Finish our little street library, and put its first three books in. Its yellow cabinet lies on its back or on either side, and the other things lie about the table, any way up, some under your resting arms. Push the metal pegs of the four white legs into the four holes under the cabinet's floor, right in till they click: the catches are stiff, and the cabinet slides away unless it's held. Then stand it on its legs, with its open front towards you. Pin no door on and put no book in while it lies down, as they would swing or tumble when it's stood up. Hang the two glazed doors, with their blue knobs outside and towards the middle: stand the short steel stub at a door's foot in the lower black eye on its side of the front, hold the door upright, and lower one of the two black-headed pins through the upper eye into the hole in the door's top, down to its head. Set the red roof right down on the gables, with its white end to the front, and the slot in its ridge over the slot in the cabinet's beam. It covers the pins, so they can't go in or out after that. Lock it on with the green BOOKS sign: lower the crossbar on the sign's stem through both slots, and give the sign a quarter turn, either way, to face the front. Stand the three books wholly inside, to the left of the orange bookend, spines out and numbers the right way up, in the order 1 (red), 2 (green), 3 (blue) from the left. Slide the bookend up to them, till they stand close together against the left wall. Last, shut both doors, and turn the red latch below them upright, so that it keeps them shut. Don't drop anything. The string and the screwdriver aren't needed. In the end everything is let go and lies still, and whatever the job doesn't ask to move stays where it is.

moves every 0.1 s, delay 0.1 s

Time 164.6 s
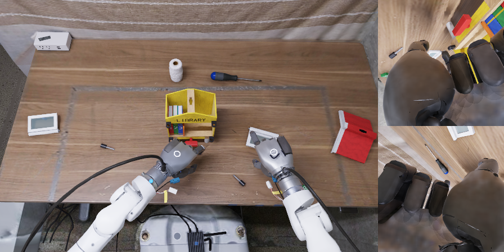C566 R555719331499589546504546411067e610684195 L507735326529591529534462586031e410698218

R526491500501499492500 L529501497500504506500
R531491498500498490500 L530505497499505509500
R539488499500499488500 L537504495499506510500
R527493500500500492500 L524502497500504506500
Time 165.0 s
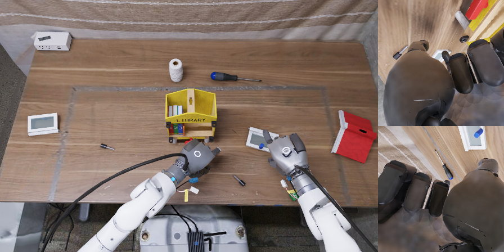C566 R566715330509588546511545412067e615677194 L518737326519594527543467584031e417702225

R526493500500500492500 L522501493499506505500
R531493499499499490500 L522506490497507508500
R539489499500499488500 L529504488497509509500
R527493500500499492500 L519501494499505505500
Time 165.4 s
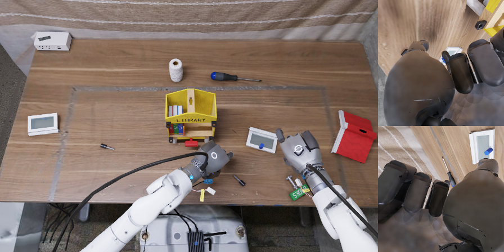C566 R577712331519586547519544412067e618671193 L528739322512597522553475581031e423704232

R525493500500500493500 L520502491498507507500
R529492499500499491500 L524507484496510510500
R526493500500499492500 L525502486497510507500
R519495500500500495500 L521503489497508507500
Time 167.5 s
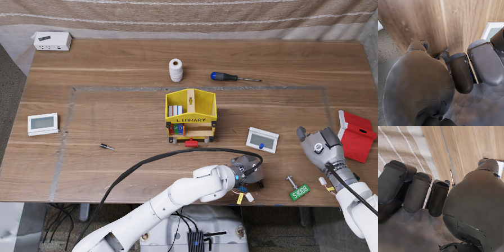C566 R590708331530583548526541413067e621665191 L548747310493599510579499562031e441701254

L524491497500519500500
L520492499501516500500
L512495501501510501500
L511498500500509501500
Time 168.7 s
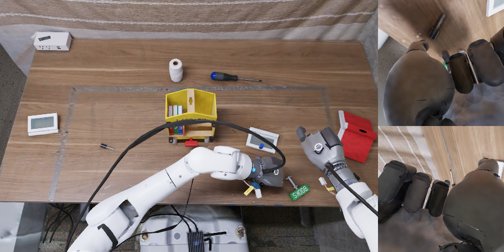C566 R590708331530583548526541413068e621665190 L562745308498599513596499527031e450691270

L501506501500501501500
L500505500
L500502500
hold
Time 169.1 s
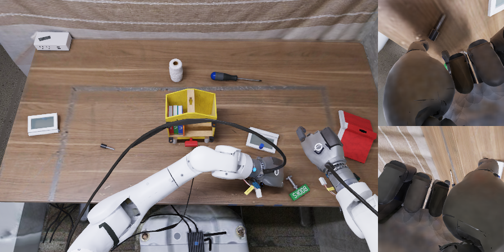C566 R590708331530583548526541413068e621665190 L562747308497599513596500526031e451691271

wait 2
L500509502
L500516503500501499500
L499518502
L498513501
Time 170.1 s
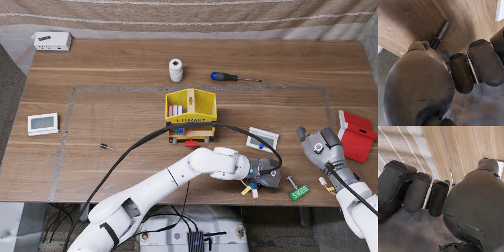C566 R590708331530583548526541413068e621665190 L562755310498599513597499525031e451691270

L500507501
L499507501
L500507501
L500504501
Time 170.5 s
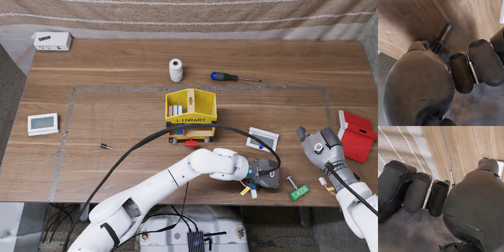C566 R590708331530583548526541413068e621665190 L561758310498599513597499525031e451691270

hold
hold
hold
hold
L500501500500501500467
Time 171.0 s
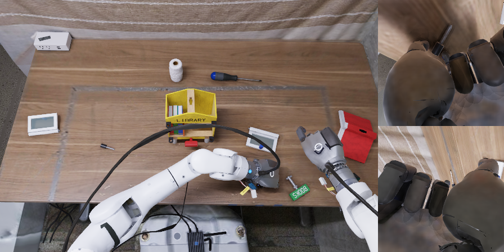C566 R590708331530583548526541413068e621665190 L562758310498599513597499525031e452691270

L500501500500501500467
L499500500500500500491
L499500499500500500491
L500500499500500500491
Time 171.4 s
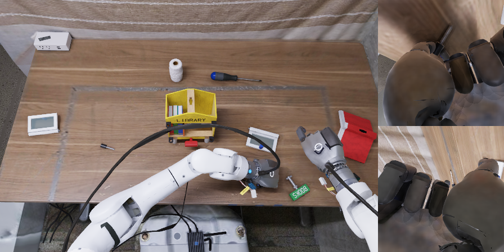C566 R590708331530583548526541413068e621665190 L562758310498599513597499525012e452691271

hold
hold
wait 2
R496489502500506506463 L498488501499499498491
R492479504500512511463 L496477502498499497491
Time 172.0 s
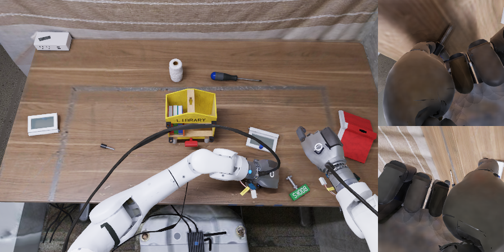C566 R591708330530584545522540411048e621666191 L561757309499599512597498525012e450691270

R486470507502513514485 L492474505496497493491
R484469507502513515500 L489478506495496489491
R485471507502513515500 L483486507493494486491
R484472508503512514500 L482489506491493485491
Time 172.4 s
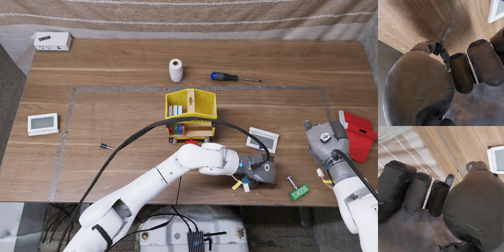C566 R587697332521589540495542409030e619672196 L558747311513599505594486530012e443693268

R483481508502513514500 L480491507491493484491
R483488507502513515500 L480491507491493484491
R481499507502512515500 L479492507491493484491
R482507507502512515500 L480492507490493484491
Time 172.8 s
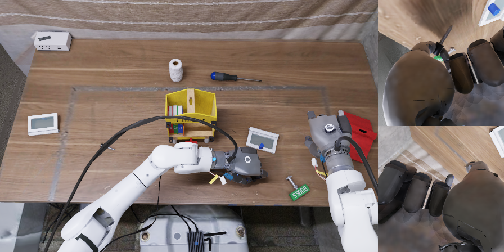C566 R584692335513591539468541414030e615681204 L551743313536593496586469541012e433695262

R480515506501512516500 L479493507490492485491
R480517506500512516500 L479494507490492485491
R480523506500512516500 L480493506490492485491
R482527507501512516500 L479494506490491485491
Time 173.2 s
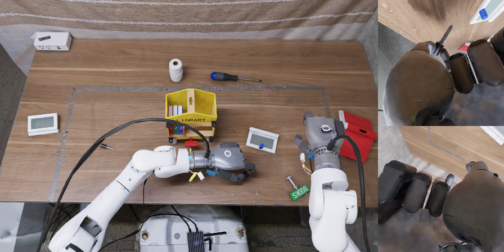C566 R579698337501592539445533423030e606692211 L544739315557581489572457554012e427697256

R483535505500511515500 L481494506491492487491
R485539504500510513500 L483496504492492489491
R487534503499508510500 L487495504494494491491
R489534502499508509500 L488496503494494492491
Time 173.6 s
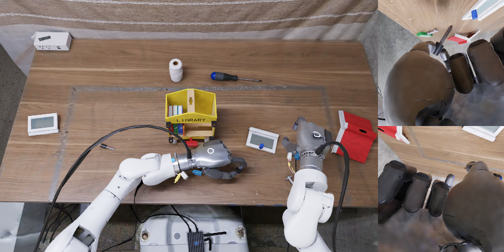C566 R575711338491592539429522433030e593701212 L537736317571569488558452565012e425699250

R491535504500508509500 L488495504493494491491
R490540503500508510500 L487496504493494491491
R493528501500505507500 L490499502496496494491
R493528501499505506500 L491497503496496494491
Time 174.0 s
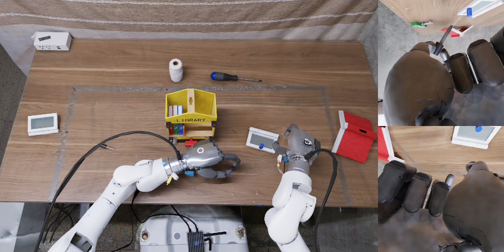C566 R572724339485590541421514441030e583705211 L533733318579560489547451573012e424700246

R494532503500507507500e469508497 L490494503494495492491
R490539504499508509500e462508496 L488494504493494490491
R493526501499505506500 L491498502496496494491
R495525503500505505500 L489495503495495493491
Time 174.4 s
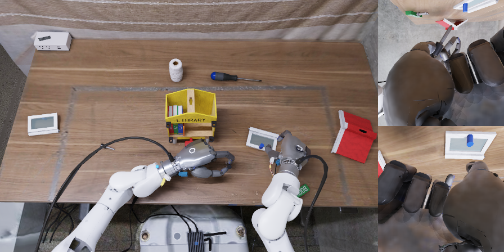C566 R569736340480588542415505448030e573708209 L529732319586550490537452579012e423701243

R496529506501506505500 L484487506492492488491
R495525503499504504500 L487493504494494491491
R498514503 L484493503493493492491
R499510506500501501500e487501502 L479483507491491489491
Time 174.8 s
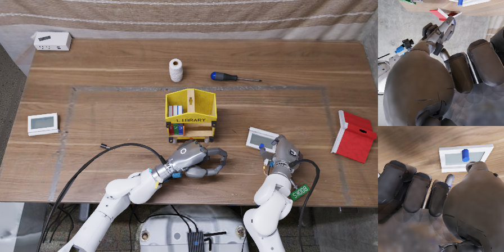C566 R568744342478587544412502453030e567708209 L524727322593536495523455586012e423702238

R498508504e488501501 L474481508490489488491
R500502501 L474481507490489488491
R501498501 L474480506490488489491
L473479506489488490491
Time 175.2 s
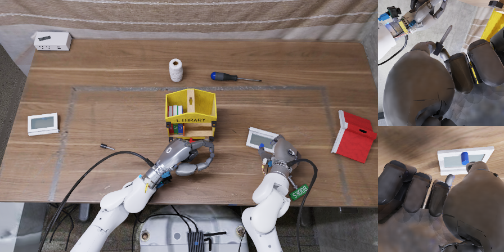C566 R567746343478587543412501453030e564708210 L513718326598519507501465594012e421703228

L484487502493493494491
L484487502494493494491
L478481507491490492491
L483486504493492495491
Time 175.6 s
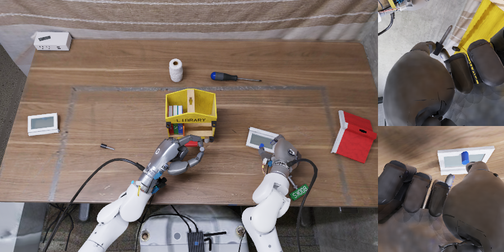C566 R567746343478587543412501453030e564709210 L505711328598509518485477596012e419703217

L484485502493492496491
L478480506490489494491
L483484504494492495491
L486486503495491497491e506499476
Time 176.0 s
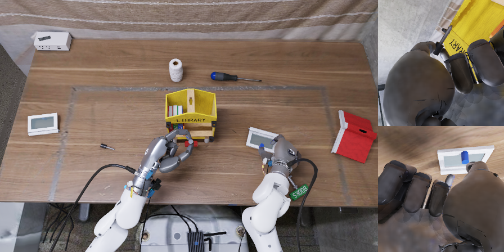C566 R567746343478587543412501453030e564709210 L498705330596505528473488595012e419702207

L482485508492487497491
L483482508492483497491
L485484508494482499491
L489486508495482501491
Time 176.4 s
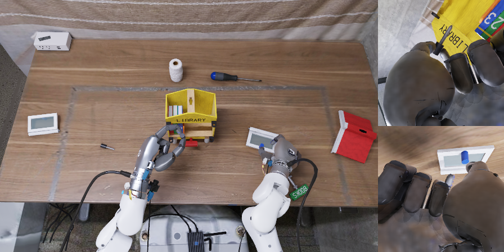C566 R567746343478587543412501453030e564709210 L491701334588508548452498588012e424702198

L490487509495481501491
L493488508495481501491
L494488508495482502491
L494488508496482502491
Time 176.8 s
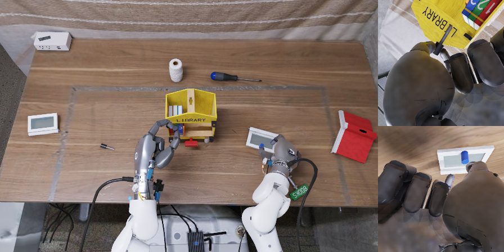C566 R567746343478587543412501453030e564709210 L486698338571517569430501572012e435704193

L494487509497482502491
L496490510497484502491
L498493510498488501491
L500495508499492501491
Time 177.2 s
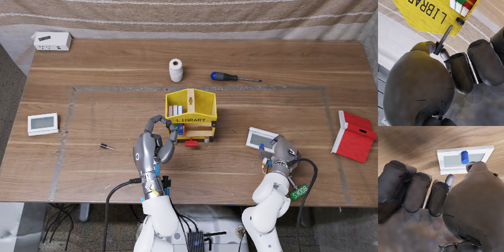C566 R567746343478587543412501453030e564709210 L483694341552522582416500554012e447706195

L501499507499495501491e519502507
L501500508499496500491e516501506
L500502508499496500491
L499501506499497500491
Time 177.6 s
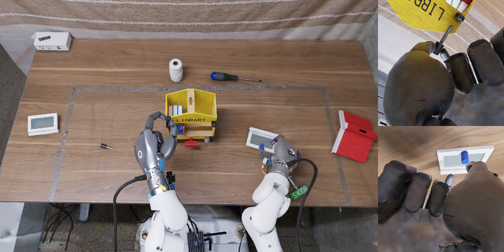C566 R567746343478587543412501453030e564709210 L482695344546525585412499548012e453707198

L500501505
L501502506
L501502504
L500500502
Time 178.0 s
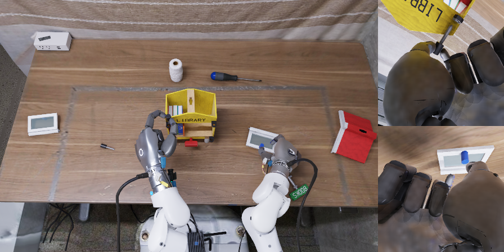C566 R567746343478587543412501453030e564709210 L482696346546525585412500547012e455707200

hold
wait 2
R498508503
R496514505
R495518504
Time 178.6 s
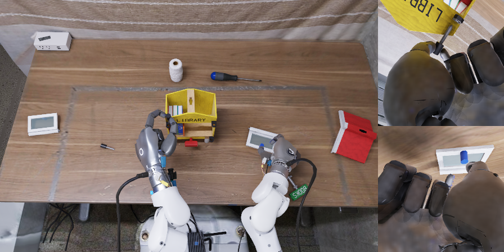C566 R566748344477587544412501453030e563709210 L482696346546525585412500547012e455707200

R497512502
R498509503
R499508504
R499509503
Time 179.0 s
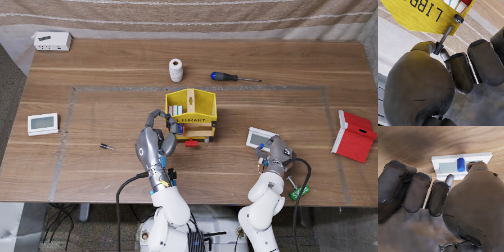C566 R565752345477587544412501453030e562709211 L482695346546525585412500547012e455707200

R499509502
R500507502
R501506502
R501507503
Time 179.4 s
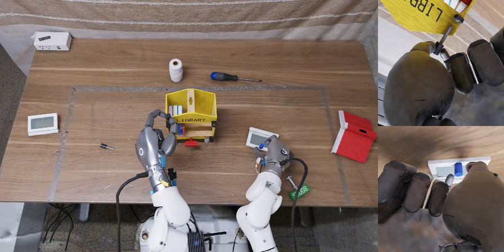C566 R564754346477587544412501453030e561709212 L482695346546525585412500547012e455707200

R501505502
R501503500
R502501500
R502502500
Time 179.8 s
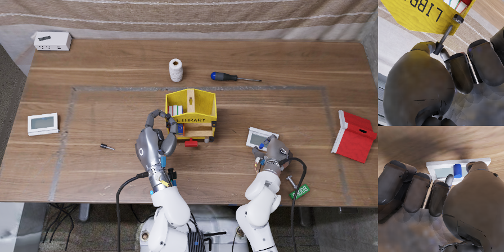C566 R564755347477587544412501453030e561709213 L482695346546525585412500547012e455707200

R502502500
R502501499
hold
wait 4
R500500500501500500469
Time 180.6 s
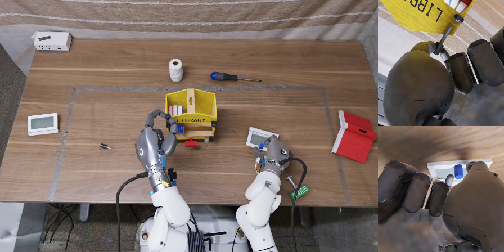C566 R564756347478587543412501453030e561709213 L482695346546525585412500547012e455707200

R500500500501500500469
R500501500500500501492
R499500500500500501491
R499500500500500500491
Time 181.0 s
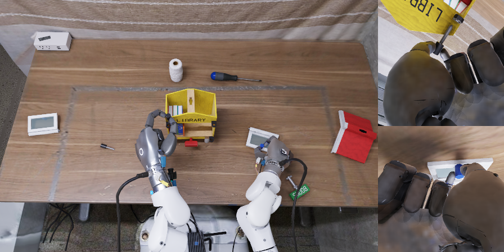C566 R564755347477587544412501453012e561709212 L482695346546525585412500547012e455707200

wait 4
R497489498501499498491
R495477496502498497491
R489475491504495494491
R485479487506492491491
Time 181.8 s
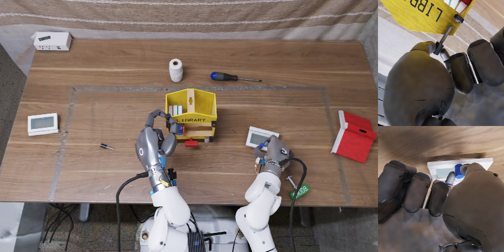C566 R563748345481587546413507451012e562708209 L482695346546525585412500547012e455707200

R478488481507490488491
R475492478507489486491
R472496476507488485491
R473496476507488485491
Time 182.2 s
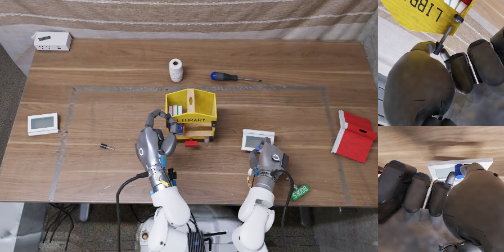C566 R555743338490583554424529442012e566706199 L482695346546525585412500547012e455707200

R473496476507488485491
R474496476507488485491
R474497478507488485491
R474498480507489486491
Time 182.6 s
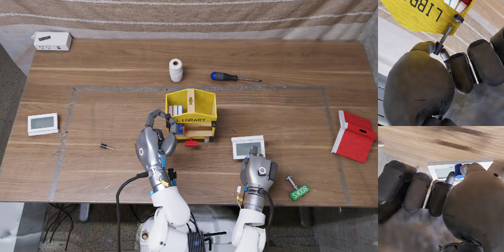C566 R546740330499577564442551436012e571703191 L482695346546525585412500547012e455707200

R474497484507489486491
R475496487507488485491
R475496491508488485491
R476496493508489485491
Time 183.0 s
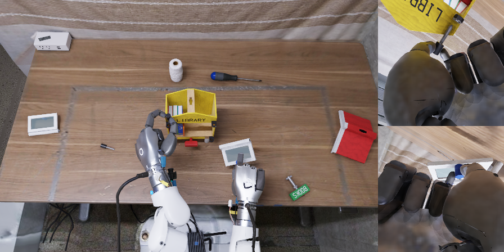C566 R537737325503568573465569437012e575701189 L482695346546525585412500547012e455707200

R475496495507489485491
R476494496508489485491
R476494496508489485491
R477494496508489485491
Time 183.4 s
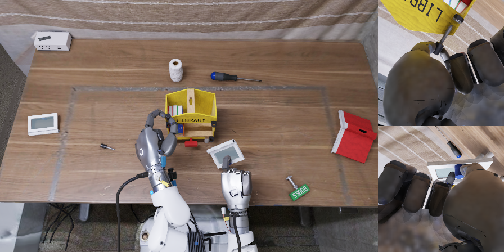C566 R527734322505558581490581443012e579701191 L482695346546525585412500547012e455707200

R477494497508489485491
R477494499508489485491
R477494503508489485491
R478493507508489485491
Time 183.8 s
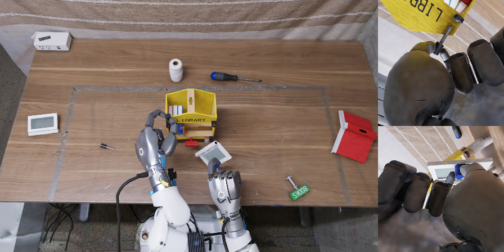C566 R518731321503546589516587454012e582702195 L482695346546525585412500547012e455707200

R478492511508489484491
R478492513509489484491
R479491514509489485491
R479492513508489485491
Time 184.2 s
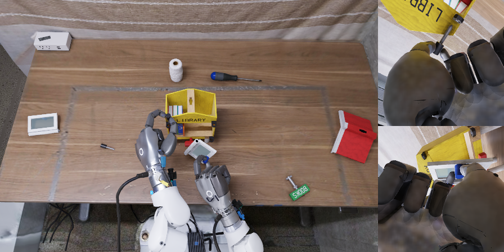C566 R508728325497535594541586469012e586703203 L482695346546525585412500547012e455707200

R478491513508489485491
R478490514509489485491
R482490517508491487491
R486492517506493490491
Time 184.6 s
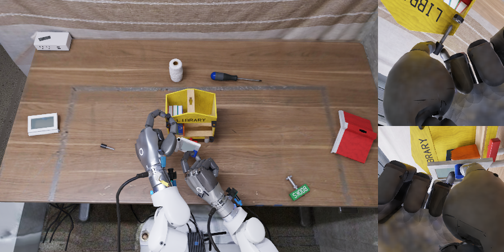C566 R500725329489525596561578486012e590703212 L482695346546525585412500547012e455707200

R490495514505495494491
R494497512503497496491
R497500511501498497491
R497499510501499498491
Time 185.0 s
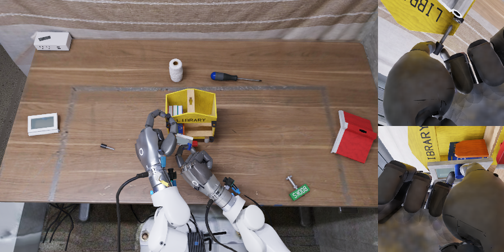C566 R497724334486522597566575493012e590704218 L482695346546525585412500547012e455707200

R498500509501499498491
R498501506
R499500507
R499501507
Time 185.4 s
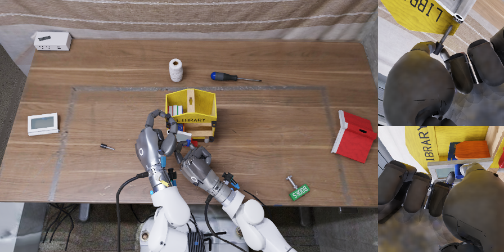C566 R496724337485521597568574494012e590704221 L482695346546525585412500547012e455707200

R500501507
R500501504
R500500502
hold
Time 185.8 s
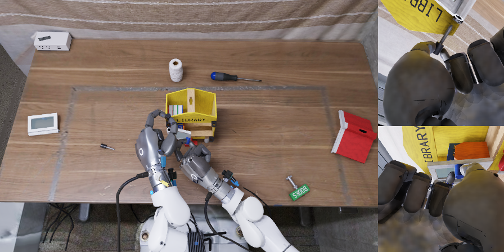C566 R496724338485521597568574494012e589704222 L482695346546525585412500547012e455707200

hold
R500502502
R500505502500499499491
R500504502
R501501501
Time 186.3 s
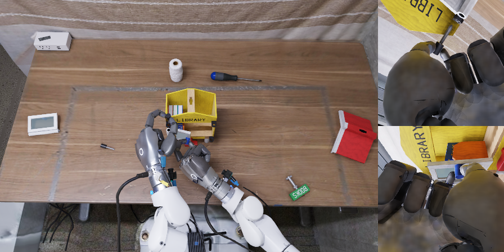C566 R496725339485521597568573495012e589704222 L482695346546525585412500547012e455707200

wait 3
R501501499
R500502499
R500504499
R500505500499501500491
R500502502495501500491
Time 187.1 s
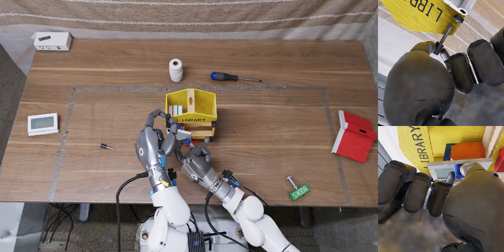C566 R496727339485521597568573494012e590704223 L482695346546525585412500547012e455707200

R500500504491500500491
R500497504492500500491
R500497504493500500491
R500498502496500500491
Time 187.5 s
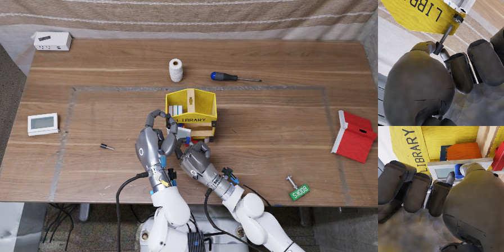C566 R496727340486533593568572485012e592703223 L482695346546525585412500547012e455707200

hold
hold
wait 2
L499502499
L498503498
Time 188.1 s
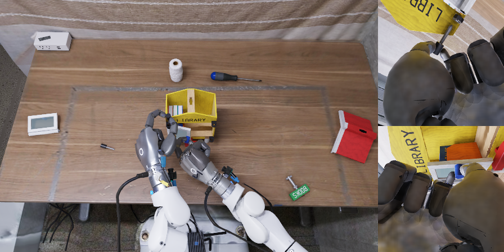C566 R496726340485534593568572485012e592703223 L482695346546525586412500547012e455707200

L497504498
L497504497499500499491
L498503498
L499502499
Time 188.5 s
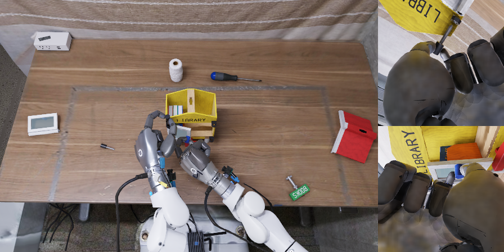C566 R496726340485534593568572485012e592703223 L481696345546525585412501547012e454707199

hold
hold
L499503499
L499504498
L499507498
